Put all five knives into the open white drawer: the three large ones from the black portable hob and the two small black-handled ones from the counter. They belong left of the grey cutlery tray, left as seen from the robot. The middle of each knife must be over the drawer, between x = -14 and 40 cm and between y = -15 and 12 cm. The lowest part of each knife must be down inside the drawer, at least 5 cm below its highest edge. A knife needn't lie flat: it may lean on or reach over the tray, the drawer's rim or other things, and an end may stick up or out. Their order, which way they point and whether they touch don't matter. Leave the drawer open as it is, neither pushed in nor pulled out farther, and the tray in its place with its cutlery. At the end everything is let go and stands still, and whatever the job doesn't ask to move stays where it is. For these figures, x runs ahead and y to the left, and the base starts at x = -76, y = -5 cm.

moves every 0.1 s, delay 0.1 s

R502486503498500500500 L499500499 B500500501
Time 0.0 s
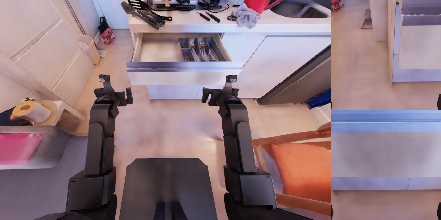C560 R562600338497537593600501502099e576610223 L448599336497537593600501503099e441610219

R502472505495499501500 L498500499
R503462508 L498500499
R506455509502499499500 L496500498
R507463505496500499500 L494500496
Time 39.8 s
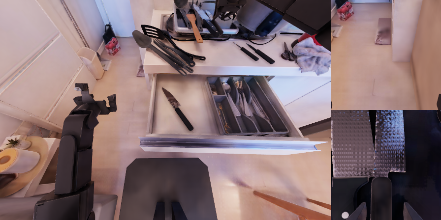C560 R562553404496585552600500508035e599513309 L433600329497537593600501502099e430606211

R498520499
R498521499
R498518499
R498519499
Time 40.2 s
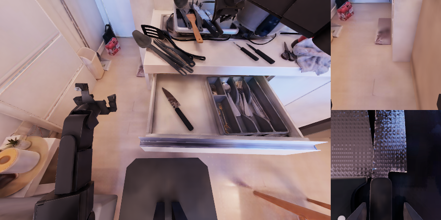C560 R562556404496585552600500508035e599514309 L433600329497537593600501502099e430606211

R498519500
R498518499
R498519499
R498519499
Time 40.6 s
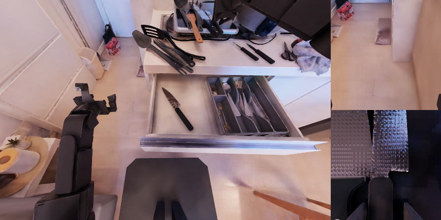C560 R562558404496585552600500508035e599515309 L433600329497537593600501502099e430606211

R498518499
R498520499
R500500500500500500500
hold
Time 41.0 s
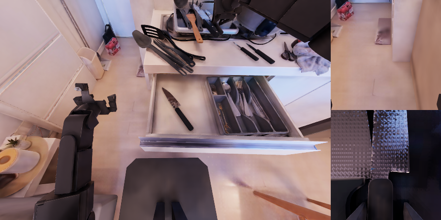C560 R562559404495585553600500508035e599516309 L433600329497537593600501502099e430606211

hold
R501505500
R501504500499500500465
R500504500499500500465
R499503500500500500478
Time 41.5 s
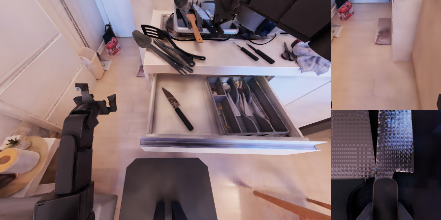C560 R562559404495585552600501508022e599515309 L433600329497537593600501502099e430606211

R499502500500500500479
R498495500500500500479
R499488501
R500478495
R501467491
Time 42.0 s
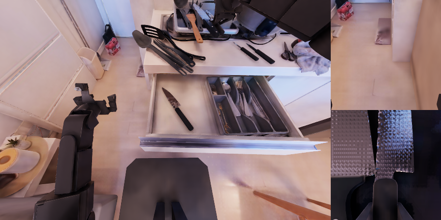C560 R563557403496586550600501507022e600514309 L433600329497537593600501502099e430606211

R501466485
R501472478503498500490
R500486484
R498493493
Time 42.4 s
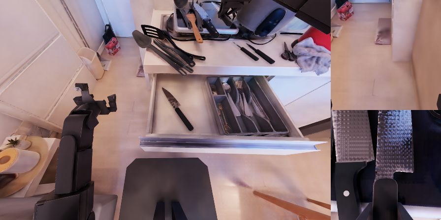C560 R564549398496586552600500506022e603511306 L433600329497537593600501502099e430606211

R496495499
R497495499
R496495499
R498495500
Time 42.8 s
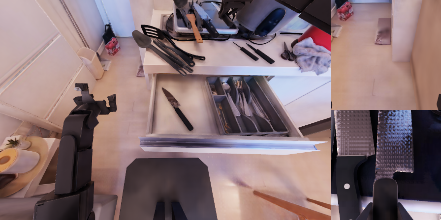C560 R564548397496585552600500507022e605511306 L433600329497537593600501502099e430606211

R500496500
hold
hold
hold
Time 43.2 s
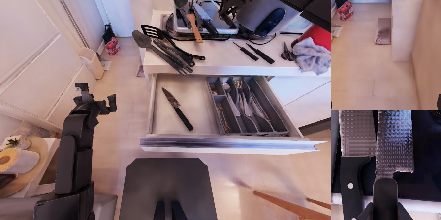C560 R563547396496585552600500508022e607510304 L433600329497537593600501502099e430606210

hold
R499500485500495500490
R496501470500490500490
R497502473500491501490
R493505471499490501490
R491506467499488501490
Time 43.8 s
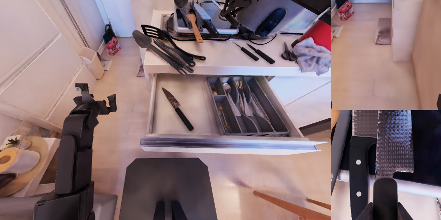C560 R563545388489584553598501518022e614510299 L433600329498537593600501502099e430606211

R492508459499485501490
R496510472498491500490
R495510472498491500490
R491509467499488501490
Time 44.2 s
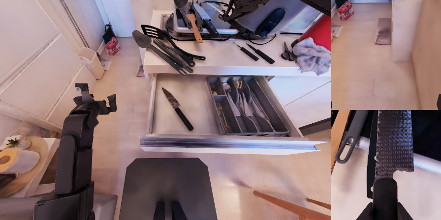C560 R560545376481584551594501533022e622512293 L433600329498537593600501502099e430606211

R493509459499486501490
R498509472498491501490
R495508473498491501490
R492508467498489501490
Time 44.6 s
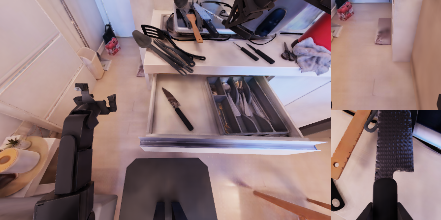C560 R558545364472584547588503547022e628513286 L433600329497537593600501502099e430606211

R494509459499487500490
R497509472499491500490
R495508472498491501490
R493508467498488501490
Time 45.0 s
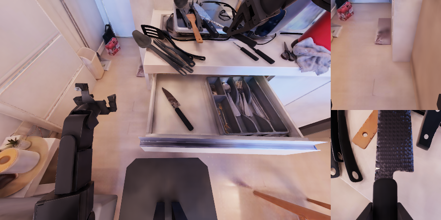C560 R557546353466584543581503559022e632513281 L433600329497537593600501502099e430606211

R494507460499487501490
R497507473498492501490
R495509473498492500490
R493510468497490500490
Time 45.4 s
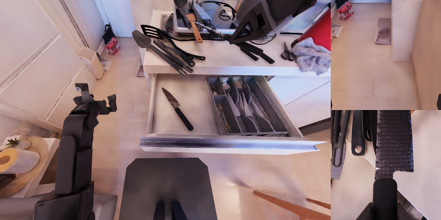C560 R555546340459584537571504571022e637514274 L433600329497537593600501502099e430606211

R494511459497488500490
R496509471498491500490
R495512471497492498490
R492515468496492498490
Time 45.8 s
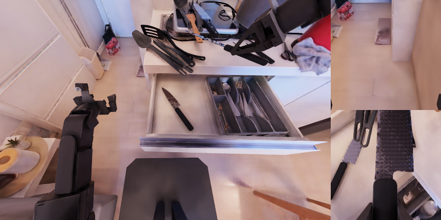C560 R553548329456585530561504579022e639515270 L433600329497537593600501502099e430606211

R491518460495491497490
R494516469495493498490
R493519471495495496490
R493524470494496494490
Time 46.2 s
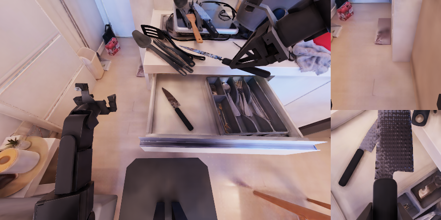C560 R550551318456586523554505584022e640515268 L433600329497537593600501502099e430606211

R489528463493494493490
R490523472494495496490
R487526477495498496490
R485532479495501495490
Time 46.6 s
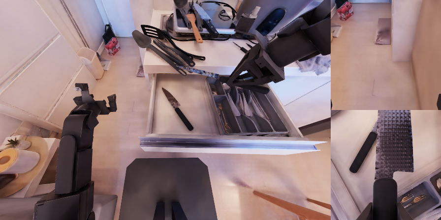C560 R549559309463591519555505584022e639516271 L433600329497537593600501502099e430606211

R479538471493499496490
R484528477495498497490
R484529487497502500490
R482533497499509501490
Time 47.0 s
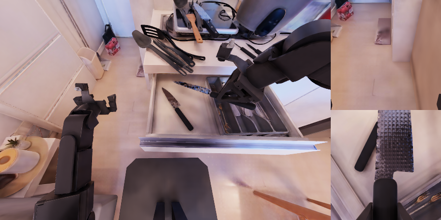C560 R544568304467592520559504580022e635521278 L433600329497537593600501502099e430606211

R480540492496508501490
R477538494498507503490
R480538501500511504490
R484531498499507502490
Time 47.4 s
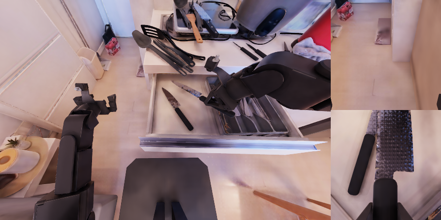C560 R538581307467590528573505568022e628530286 L433600329497537593600501502099e430606211

R484532498499507502490
R484534508502512503490
R484534500498508502490
R485532501499507501490
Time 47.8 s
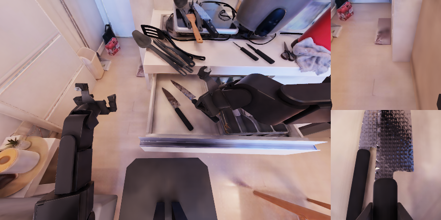C560 R533591307466588533580508560022e621540291 L433600329497537593600501502099e430606211

R490528509502509501490
R488532503499507500490e481534504
R490528502499506500490e483531502
R493521500497504500490
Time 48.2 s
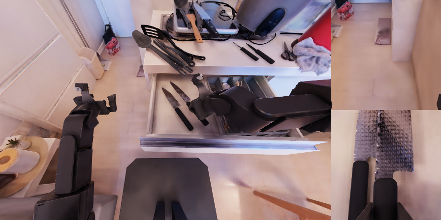C560 R530598310469586540586507551022e616548293 L433600329497537593600501502099e430606211

R495516502
R496515503499502500490
R496518502
R495517500
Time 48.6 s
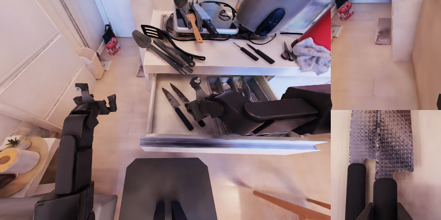C560 R530601311469586541587508549022e615552293 L433600329497537593600501502099e430606211

R495515501
R495515502499501500490
R495516501
R496513500499501499514
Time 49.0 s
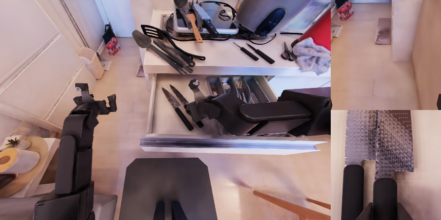C560 R529604311470586541587508548022e614554292 L433600329497537593600501502099e430606211

R496510500499501499511
R496508499499500499510
R497508499
R497508499
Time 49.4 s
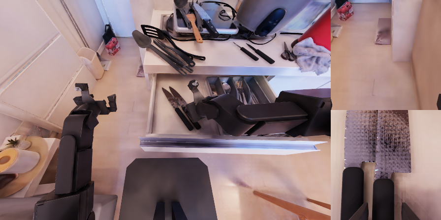C560 R529604312470585542587508548031e614555292 L433600329497537593600501502099e430606211

R497508499e497508498
R498507499e498508498
R499507498
hold
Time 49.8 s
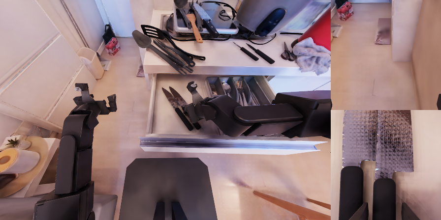C560 R528606311471586542588507548031e613556292 L433600329497537593600501502099e430606211

hold
hold
hold
hold
hold
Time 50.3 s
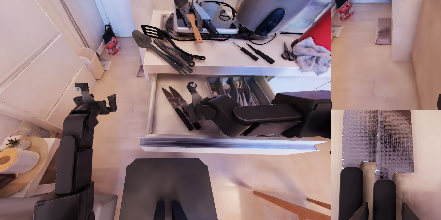C560 R528606311471586541588507548031e613556293 L433600329497537593600501502099e430606211

hold
R503484495
R506468490
R503445491502497502500
R501431492503496503500
R507431505504497502509
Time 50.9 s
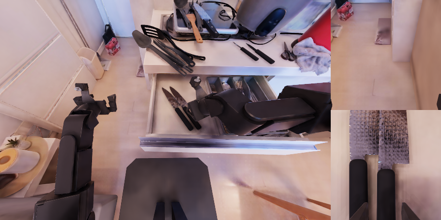C560 R530595309473588539589507546031e613550295 L433600329497537593600501502099e430606211

R510435516504497501509e518461498
R521444534504502500506e526467487
R525454545504505501500
R530459555504508499500
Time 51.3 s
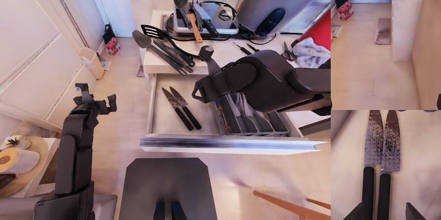C560 R532574314469587538585508551039e618537295 L433600329497537593600501502099e430606211

R532461557504509498500
R531460556504508499500
R532461555503508499500e512465491
R529468550502508499500e507466494
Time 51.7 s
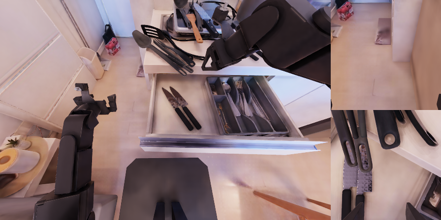C560 R541559335472587540588507547039e624527291 L433600329497537593600501502099e430606211

R526473545503508498500
R521483537501506499500
R516489526501505499500
R514488529501505499500e497482502
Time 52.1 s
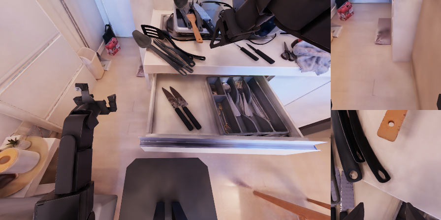C560 R548552350477587544591504540039e624519291 L433600329497537593600501502099e430606211

R510488533501503499500e493481506
R512487541502505498500
R509491530501505499500
R506496529501505499500
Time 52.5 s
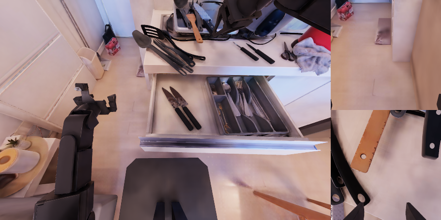C560 R550549361479587545593503537039e621515294 L433600329497537593600501502099e430606211

R505497534501504499500
R505497541501504499500
R506496531502505499500
R507497531502505499500e486489510
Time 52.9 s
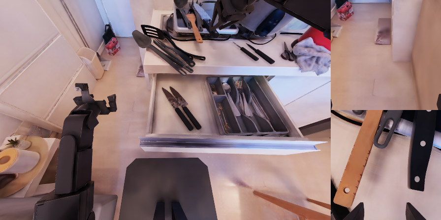C560 R550550372481587545594503535039e616515298 L433600329497537593600501502099e430606211

R505499534501504499500e483489512
R505499538501505498500
R505498530501505499500
R506498524501504499500
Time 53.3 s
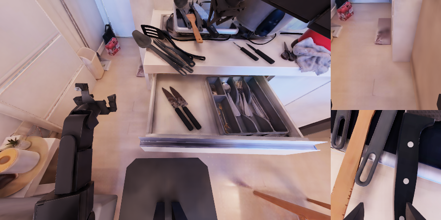C560 R551551384483587546595502531039e610513303 L433600329497537593600501502099e430606211

R506496522502504499500
R505496520502503499500
R503496516
R504495514501502499500
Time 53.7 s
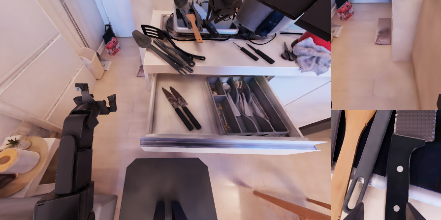C560 R551552391485587547596502528039e604513306 L433600329497537593600501502099e430606211

R505495512501503499500
R503494511
R502494510
R503494510
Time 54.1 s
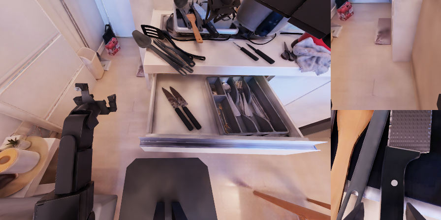C560 R552553395485587547596502526039e602513308 L433600329497537593600501502099e430606211

R503493509502502498500
R503493507502502498500
R501492504
R502493502
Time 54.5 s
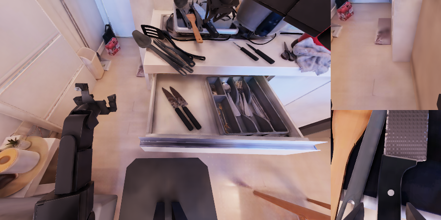C560 R552553397487587547597501525039e600512308 L433600329497537593600501502099e430606211

R503493502
R503493502
R502494502
R502497501
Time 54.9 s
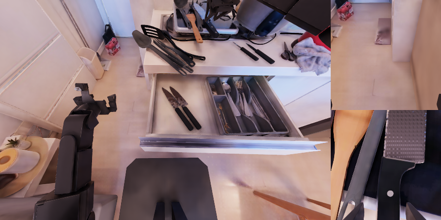C560 R552551397487587548597500525039e600512308 L433600329497537593600501502099e430606211

hold
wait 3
R502503500
R503506500
R502508500
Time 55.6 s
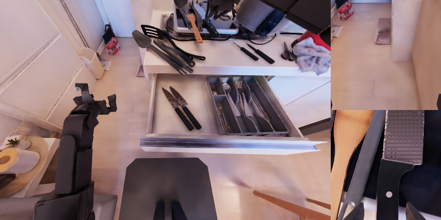C560 R552551398488586549597500525039e600511308 L433600329497537593600501502099e430606211

R502511499
R503512499
R503513499
R503516498
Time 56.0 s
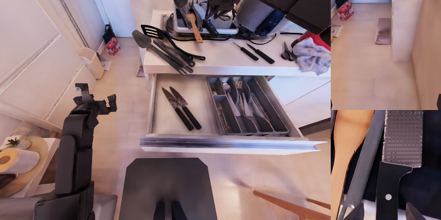C560 R552551398487586550597500525039e600512308 L433600329497537593600501502099e430606211

R504518498
R504517498
R504517498
R504517498
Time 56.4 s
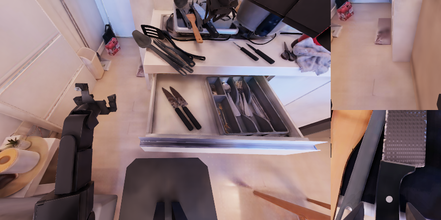C560 R552554398487586550597499525039e600513309 L433600329497537593600501502099e430606211

R504517498
R504517497
R504517498
R504515497
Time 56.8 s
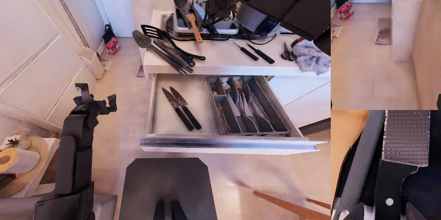C560 R552557398487586550597500525039e600514309 L433600329497537593600501502099e430606211

R504516497
R504516498
R504516497
R504517497
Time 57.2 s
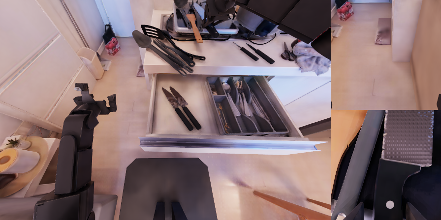C560 R552558399487585550597500525039e600515309 L433600329497537593600501502099e430606211

R500500500500500500500
hold
hold
R501503499
R501503499500500500461
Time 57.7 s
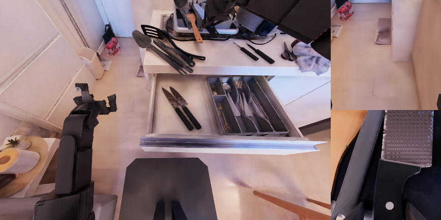C560 R552558399487585551597499525039e600515309 L433600329497537593600501502099e430606211

R500503499500500500461
R499502499500500500472
R499501500500500500473
R499494500500500500473
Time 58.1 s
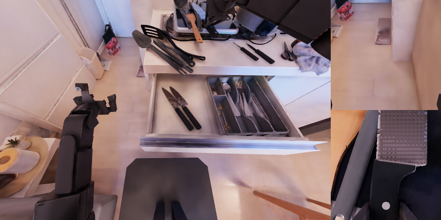C560 R552558399488585551597499525028e600515309 L433600329497537593600501502099e430606211

R499488500
R501479494
R502467491
R505464485
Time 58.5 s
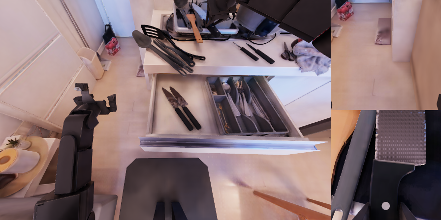C560 R553556397489587549597499524027e601514308 L433600329497537593600501502099e430606211

R503468479503498501490
R499483483502497501490
R496490492502498501490
R494492498
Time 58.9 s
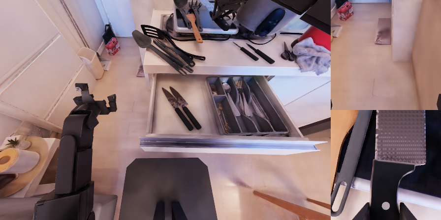C560 R556549392489586550597499523027e606511305 L433600329497537593600501502099e430606211

R495493498
R495493499
R495493499
R497494499
